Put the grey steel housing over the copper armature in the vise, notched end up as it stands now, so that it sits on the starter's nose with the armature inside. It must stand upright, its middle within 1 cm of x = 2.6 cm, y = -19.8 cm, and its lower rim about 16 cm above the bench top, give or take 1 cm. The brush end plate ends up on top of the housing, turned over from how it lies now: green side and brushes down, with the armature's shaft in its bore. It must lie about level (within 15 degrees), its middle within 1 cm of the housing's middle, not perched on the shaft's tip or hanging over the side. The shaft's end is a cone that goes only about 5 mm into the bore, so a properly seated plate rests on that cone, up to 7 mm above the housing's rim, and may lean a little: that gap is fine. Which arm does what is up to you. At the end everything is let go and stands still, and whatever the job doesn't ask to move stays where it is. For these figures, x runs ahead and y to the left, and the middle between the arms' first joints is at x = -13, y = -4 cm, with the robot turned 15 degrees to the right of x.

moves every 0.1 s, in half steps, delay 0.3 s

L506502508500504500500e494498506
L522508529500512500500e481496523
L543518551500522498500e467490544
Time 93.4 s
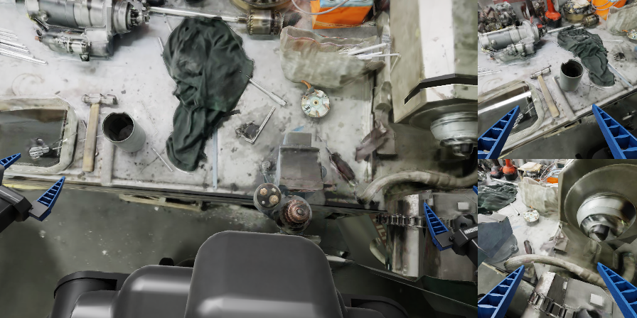C579 R605693267477560576595497531101e593668157 L400693282537559572589499455101e393684182

L560530566498530500500e456484563
L570542570494532502500e451478575
L572550566492532506500e453470581
L565556554491532509500e459466579
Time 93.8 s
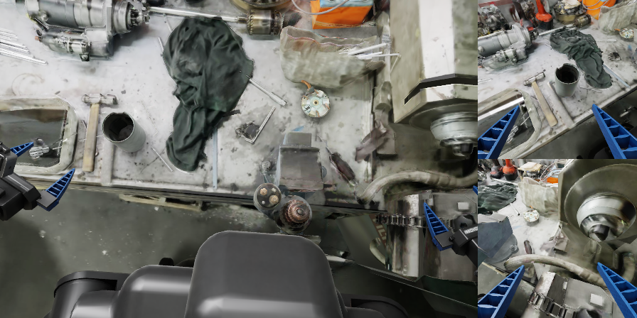C579 R605693267477560576595497531101e593668157 L406696289545559568584499446101e388683188

L551554539491526511500e468466568
L534546526493518510500e477470552
L519530515495512508500e488480533
L506514506498504504500e495492514
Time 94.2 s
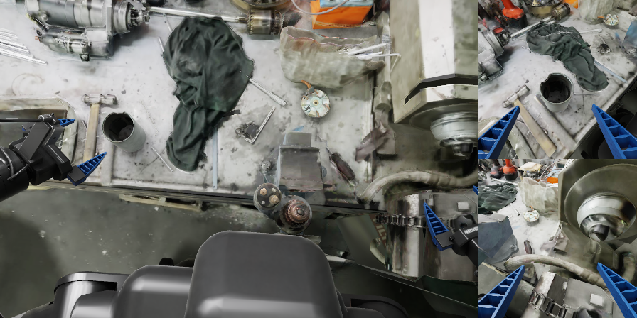C579 R605693267477560576595497531101e593668157 L420706301555564553570499429101e380677202

L500502502
hold
hold
hold
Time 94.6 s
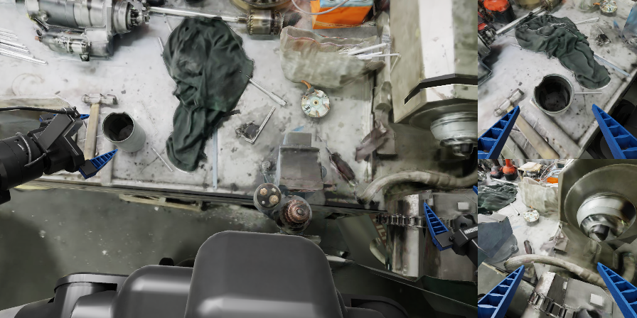C579 R605693267477560576595497531101e593668157 L423711304556568548565500424101e377674208

L507516512e503510510
L522556535e510532529
L543586547e517548545
L546574535e516540539
L527534514e507520520
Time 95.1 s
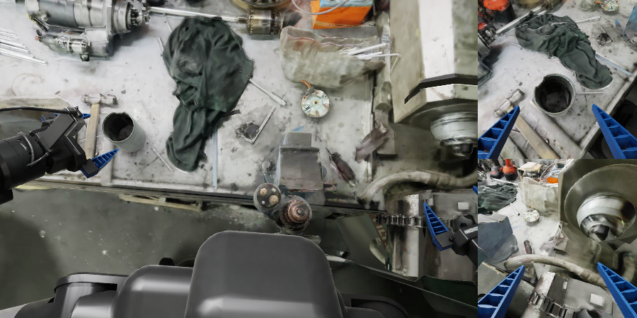C579 R605693267477560576595497531101e593668157 L424714306555568548565501424101e378675209

L508508503
hold
hold
hold
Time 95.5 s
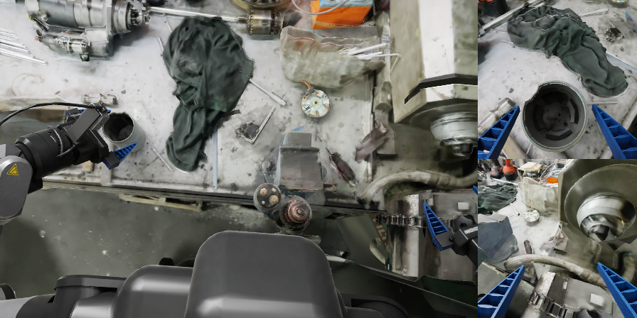C579 R605693267477560576595497531101e593668157 L430725311555568548565500424101e380681215

L500500502500500500460
L500500502500500500460
L500500500500500500460
L500500500500500500460
L500500500500500500460
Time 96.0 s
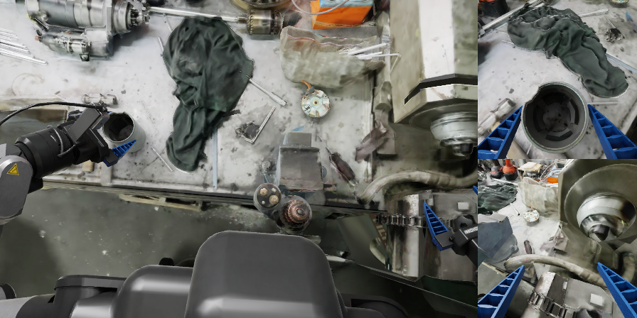C579 R605693267477560576595497531101e593668157 L430725311556568548565500424083e380681215

L500500500500500500460
L500488500
L500476500
L500466500
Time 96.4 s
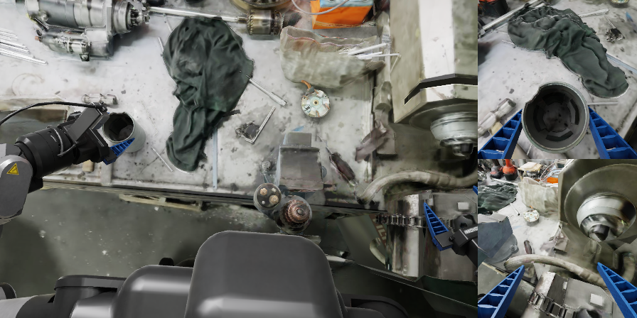C579 R605693267477560576595497531101e593668157 L430725311556568548565500424077e380681215

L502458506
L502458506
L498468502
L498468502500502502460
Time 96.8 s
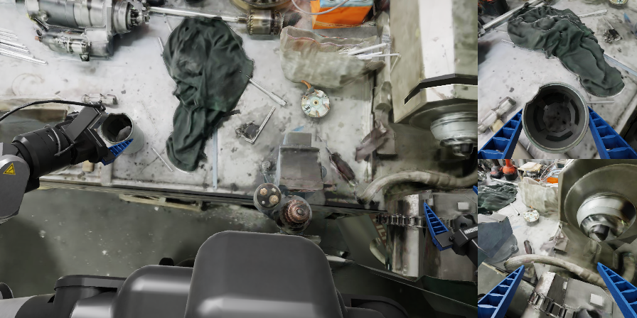C579 R605693267477560576595497531101e593668157 L430721311555569547565499424077e379680216

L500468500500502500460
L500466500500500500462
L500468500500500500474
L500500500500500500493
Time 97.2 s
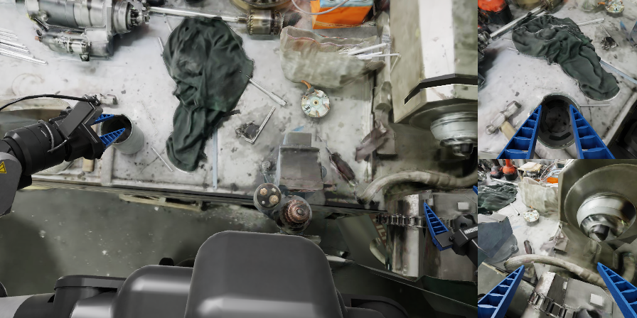C579 R605693267477560576595497531101e593668157 L430715311556568547565500424033e378677217

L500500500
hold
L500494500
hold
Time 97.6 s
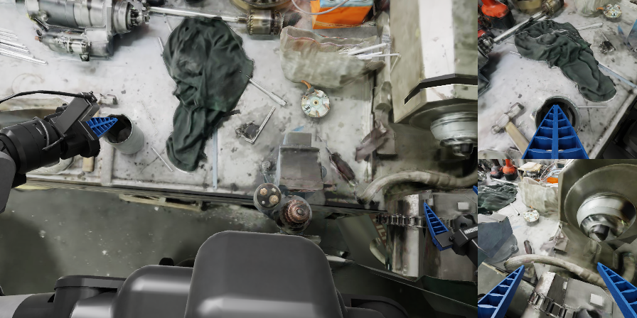C579 R605693267477560576595497531101e593668157 L430712311556568547565499424000e377675217

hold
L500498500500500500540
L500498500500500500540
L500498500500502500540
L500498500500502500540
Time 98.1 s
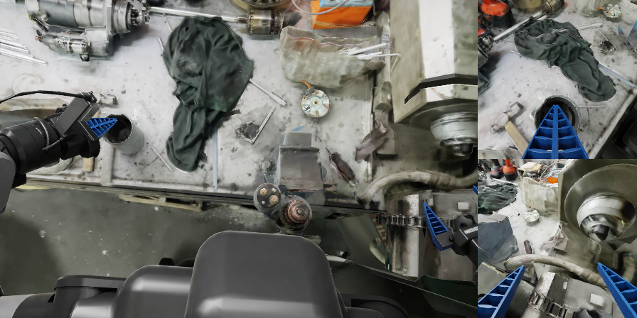C579 R605693267477560576595497531101e593668157 L430712311556568547566499424005e377675217

L500498500500500500540
L500500500500500500540
L500500500500500500526
L500500500500500500512
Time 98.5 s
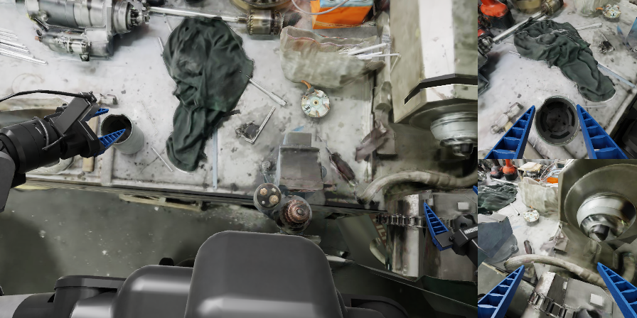C579 R605693267477560576595497531101e593668157 L430711311556568547565499424066e377675217

hold
hold
hold
hold
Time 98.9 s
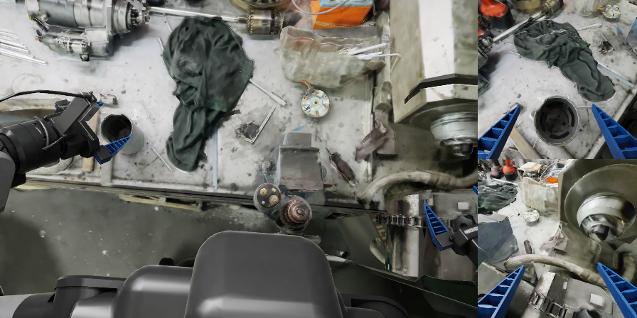C579 R605693267477560576595497531101e593668157 L430711311556568547565499424100e377676217

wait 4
L496528498e505512492
L494580494e515534481
L495596488500500500500e519542477
L501556490e511524485
L502514498
hold
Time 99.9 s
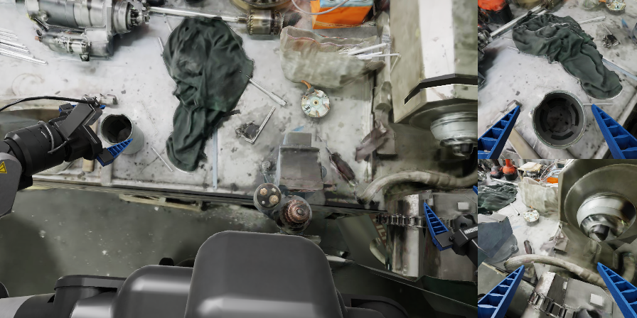C579 R605693267477560576595497531101e593668157 L429720311556568548565500424100e379678216

hold
hold
L500500500500500500460
L500500500500500500460
L500500500500500500460
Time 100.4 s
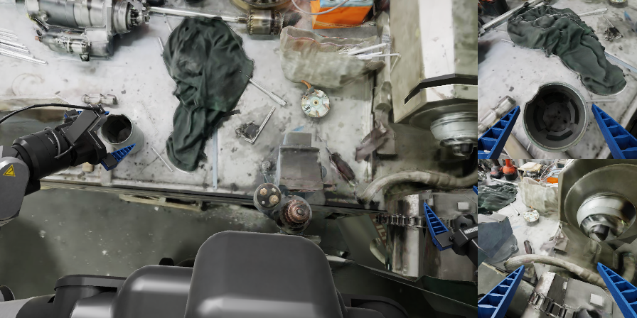C579 R605693267477560576595497531101e593668157 L429724310556568547565500424100e380681214

L500500500500500500460
L500500500500500500460
L500500500500500500460
L500488500
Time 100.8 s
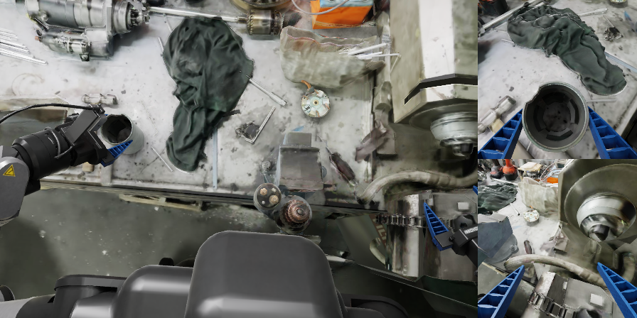C579 R605693267477560576595497531101e593668157 L429724310556568547565500424077e380681214

L500476500
L502466502
L504458506
L502458506
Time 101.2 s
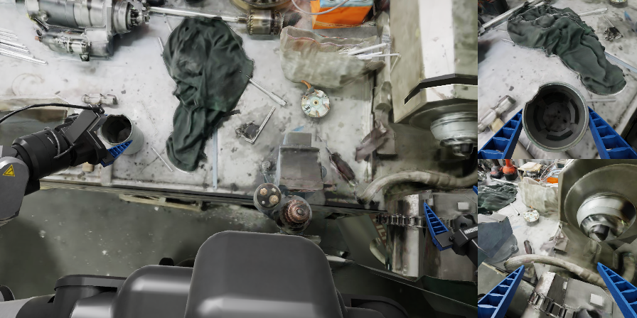C579 R605693267477560576595497531101e593668157 L429724309555569547565499424077e380681214

L502458506
L502458506
L504456506
L502456506
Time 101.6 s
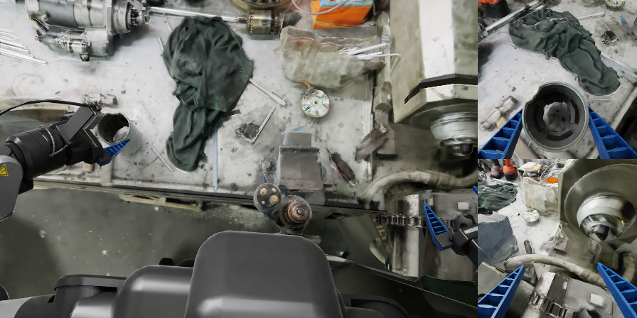C579 R605693267477560576595497531101e593668157 L429719309555569546565499424077e378678215

L504456508
L504458508
L504456506
L502468506
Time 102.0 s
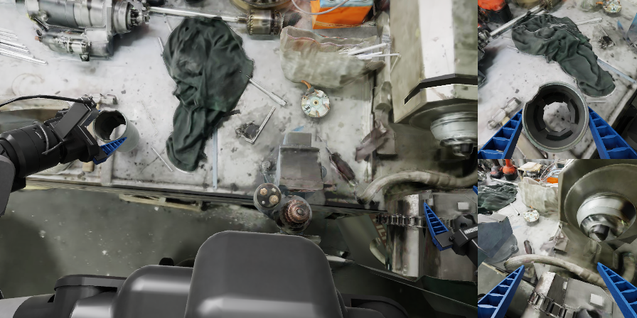C579 R605693267477560576595497531101e593668157 L429713309555569546565499424077e377675216

L504480506
L504486504
L504488504
L502488506
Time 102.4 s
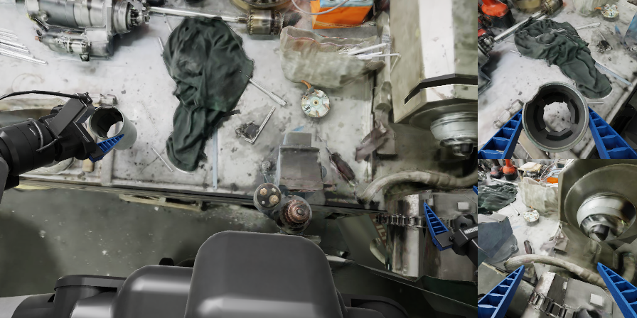C579 R605693267477560576595497531101e593668157 L429709309555569546565499424077e377673216

L502488506
L502490504
L502492504
L502496502
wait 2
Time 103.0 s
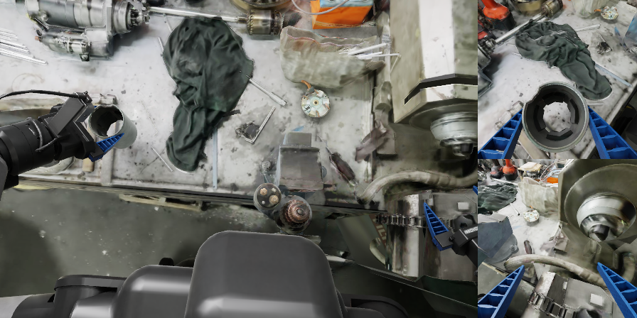C579 R605693267477560576595497531101e593668157 L429707310556569547565500424077e377673217

hold
L500494502e498494500
L498476506504502502490e494480504
L499450510506502504490e488462507
L503426516510504503490e485442511
L513406517512508505490e485424517
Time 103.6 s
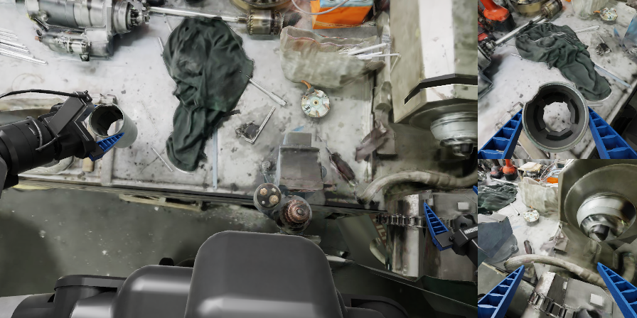C579 R605693267477560576595497531101e593668157 L429705310556568547564501423077e376670217

L527390516514512507490e487408521
L547378513516516507490e496394526
L573370507516520507490e504386532
L598372496514524507490e516380537
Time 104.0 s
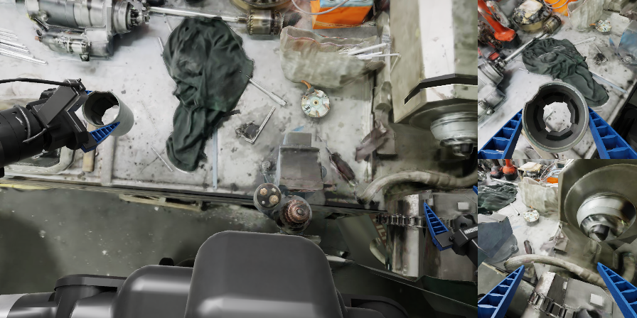C579 R605693267477560576595497531101e593668157 L433686313557566549559509420077e374656221

L623378482512528505490e531376540
L646392467508532503490e545378543
L663412450504536504490e559384548
L672434431500538504490e569394550
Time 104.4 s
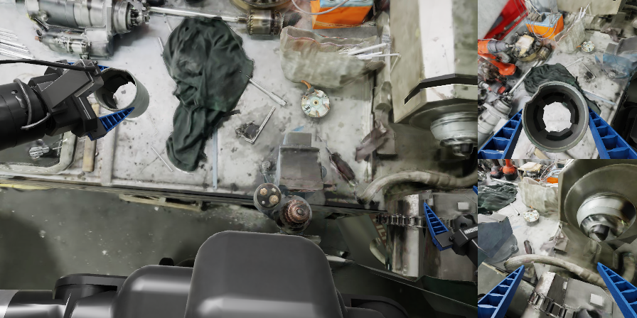C579 R605693267477560576595497531101e593668157 L450663312562563546546518413077e376636227

L673452413496538504490e579404547
L670468399492536502490e587416545
L656488392488534503490e589430543
L637504387486532503490e587444539
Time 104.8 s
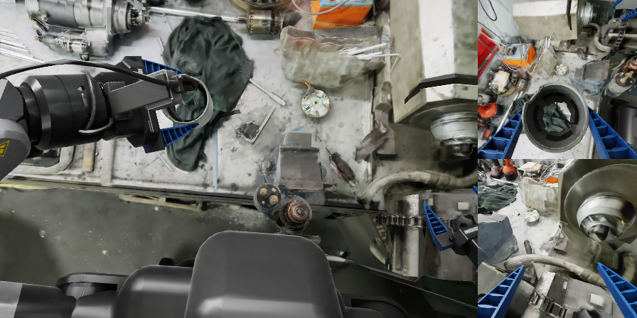C579 R605693267477560576595497531101e593668157 L485647299571564529521519404077e388613237

L617510390484528503490e582458535
L594514400484524503490e574470529
L571514417484518503490e562478522
L551508443488512501490e545486515
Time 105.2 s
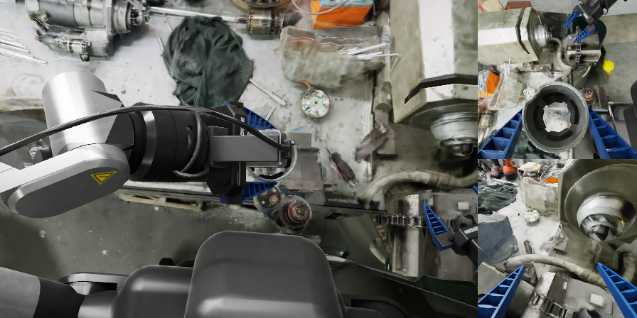C579 R605693267477560576595497531101e593668157 L516646275574567504496510401077e405599245

L528502470494506500490e525494510
L512496495e508500505
L503494510
L501494512
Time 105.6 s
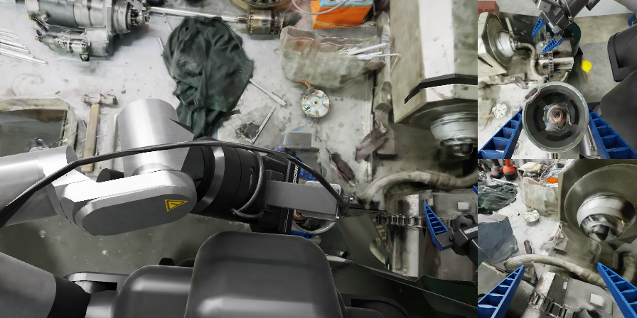C579 R605693267477560576595497531101e593668157 L529649258571569488483500401077e417594249

L501494512
L501492510
L501492510
L500496508
L498498506
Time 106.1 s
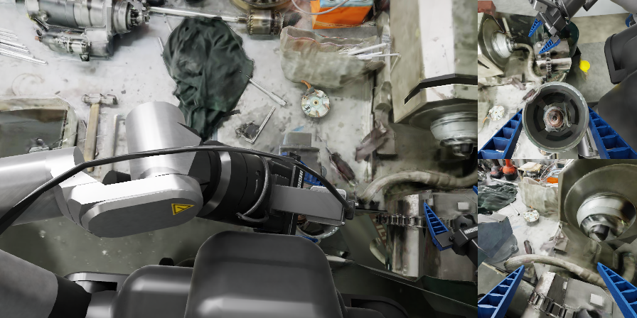C579 R605693267477560576595497531101e593668157 L530649257571569487483500401077e418594249

L498498504
hold
hold
hold
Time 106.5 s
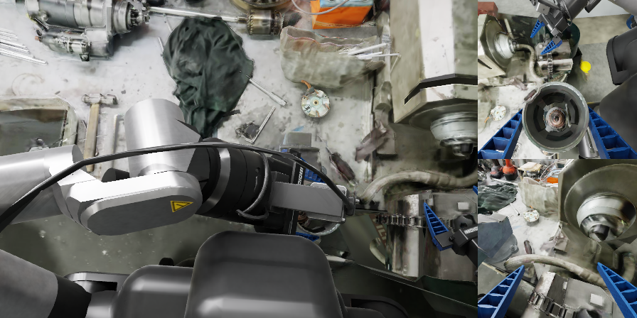C579 R605693267477560576595497531101e593668157 L530648258572569488483500401077e418594249

L500512500
L498522500
L498530498
L498530498
L498530500
L498532498
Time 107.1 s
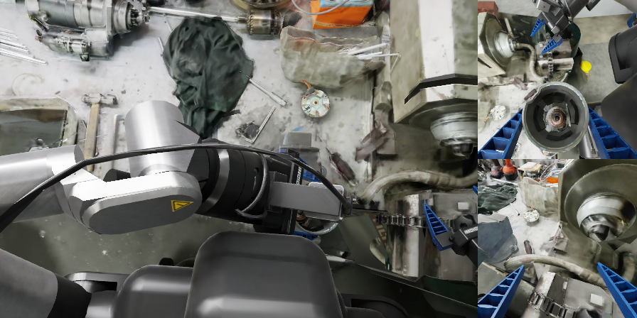C579 R605693267477560576595497531101e593668157 L530651258572568488484500401077e418595250

L498530498
L498530496
L500532498
L500532498
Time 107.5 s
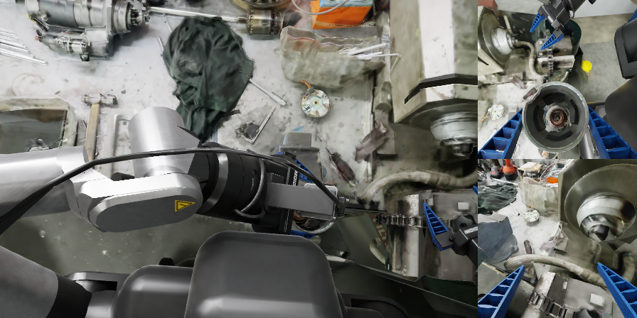C579 R605693267477560576595497531101e593668157 L529656259572568488484500401077e417596251

L500532496
L500532496
L500532496
L500532496
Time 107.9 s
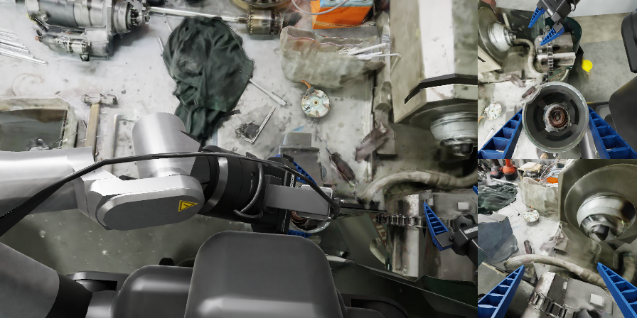C579 R605693267477560576595497531101e593668157 L529662259572568488484500401077e418596253

L500532496
L498532496
L498532496
L500532494
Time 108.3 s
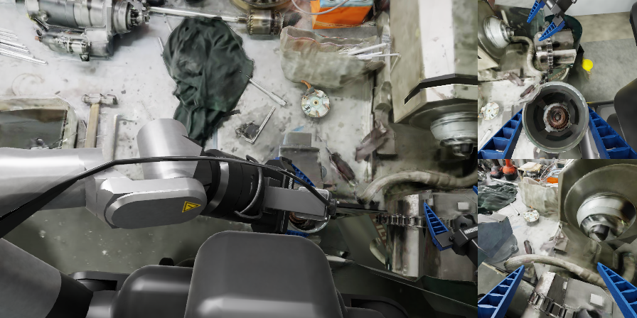C579 R605693267477560576595497531101e593668157 L530668259572568488484500401077e419597255

L500522494
L498520494
L500520496
L498522496
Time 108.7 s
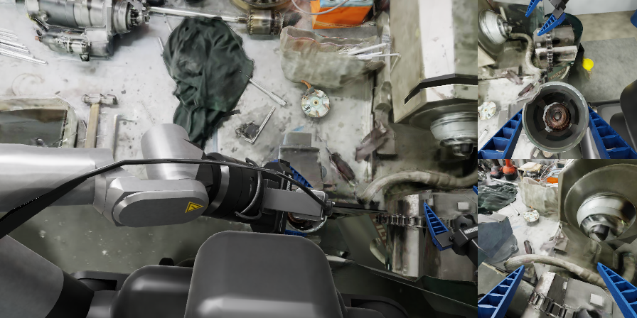C579 R605693267477560576595497531101e593668157 L529673259572568488484500401077e420598257

L500520496
L500520496
L500520494
L498518494
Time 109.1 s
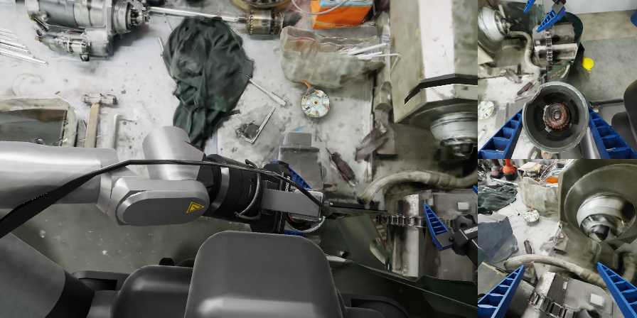C579 R605693267477560576595497531101e593668157 L529676259572568488484500401077e421599258

L498516494
L498514494
L500514494
L500514494
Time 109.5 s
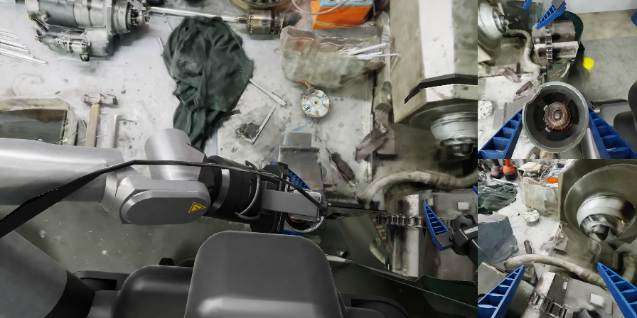C579 R605693267477560576595497531101e593668157 L529679259572568488484500401077e422599259

L500512494
L498512494
L498510496
L498510496
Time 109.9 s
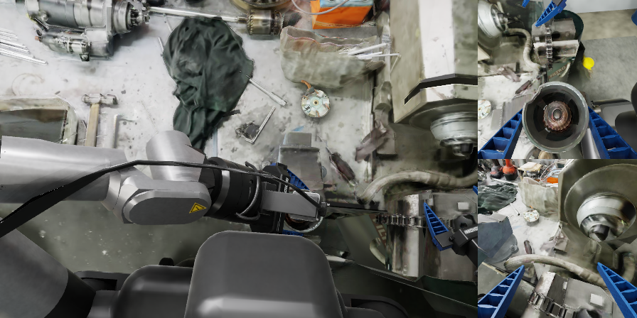C579 R605693267477560576595497531101e593668157 L529680259572568488484500401077e422600260

L500510494
L500510494
L498512494
L498512496
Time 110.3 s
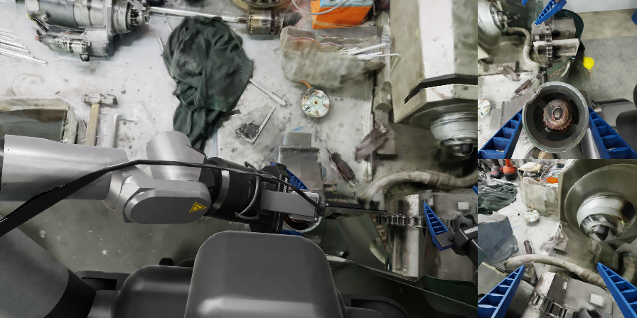C579 R605693267477560576595497531101e593668157 L529682259572568488484500401077e423600260

L498512494
L498510494
L498510494
L498508494
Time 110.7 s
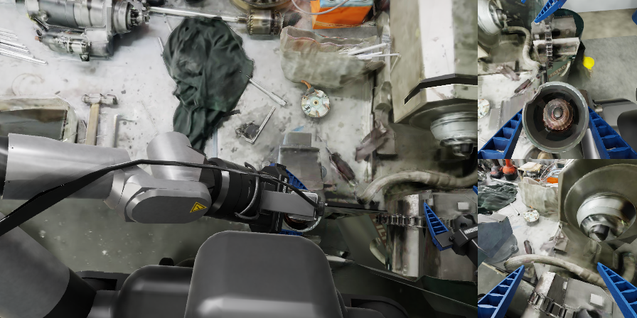C579 R605693267477560576595497531101e593668157 L529683259572568488484500401077e423600261

L498506494
L500504494
L500504494
L500504494
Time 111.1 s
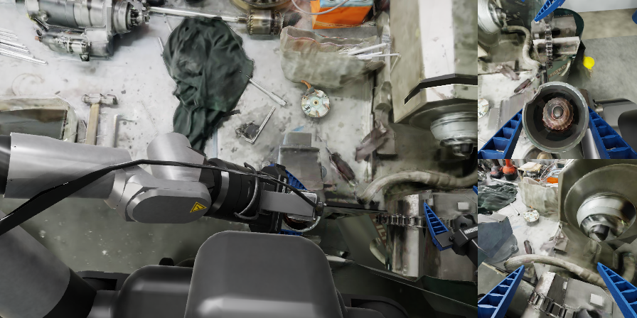C579 R605693267477560576595497531101e593668157 L529684259572568488484500401077e423601261

L500502496
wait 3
L500502498
L502502498
L500502498500500500524
L500502498500500500524
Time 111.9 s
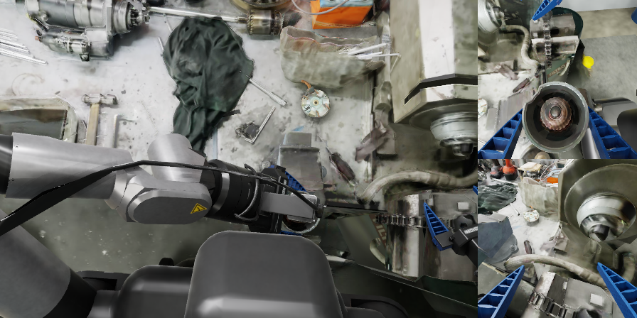C579 R605693267477560576595497531101e593668157 L529685258572568488484500401077e424601261

L498502498500500500521
L496506496
L496506496
L496506496
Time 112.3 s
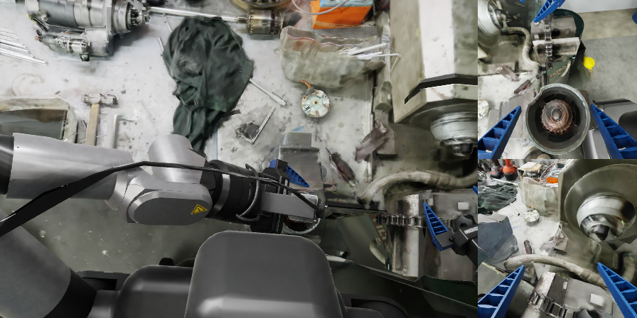C579 R605693267477560576595497531101e593668157 L530684259573568489484501401099e424601261

L496504498
L498504498
hold
hold
hold
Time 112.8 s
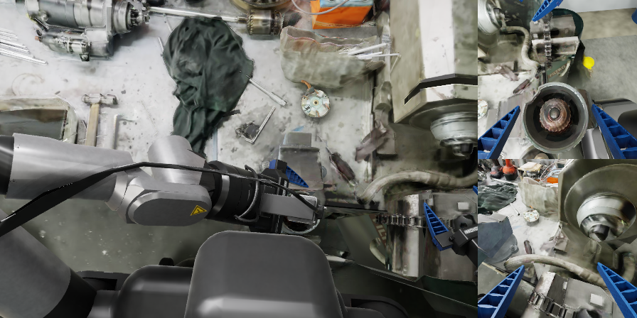C579 R605693267477560576595497531101e593668157 L529685258572568488484500401100e423601261

L486480505e477500489
L458446509e436500466
L455432511e425502459
L478458507e460502476
L496486502
L500496500
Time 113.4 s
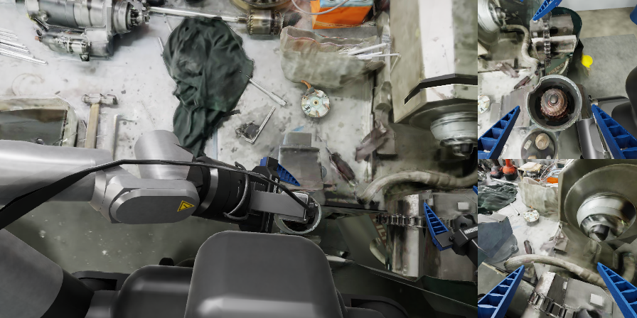C579 R605693267477560576595497531101e593668157 L524679259572569488483500401100e418601258

L500496500
L500496500
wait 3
R498498502e504496502
R493490508496498498500e517484509
R481480517490494499500e535466520
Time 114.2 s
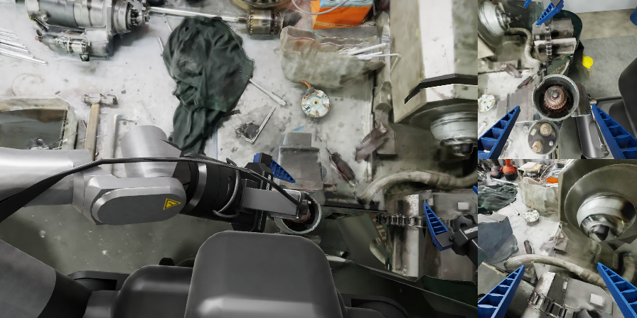C579 R605693267477560576595497531101e594667157 L522676259572568488484500401100e413601256

R470470526486490497500e550450533
R458464531482490495500e557438547
R444464536478488493500e560430558
R432466536477486491500e561422572
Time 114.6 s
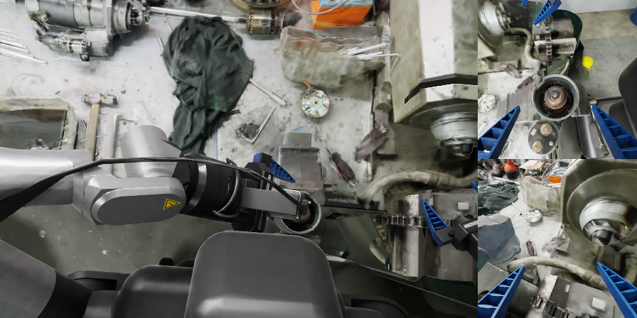C579 R602690270475564573594499533101e598663160 L522676259572568488484500401100e413601256

R420472535477484491500e553420583
R410478530475486492500e546420593
R403486524475486492500e536424600
R401494516479486489500e524432601
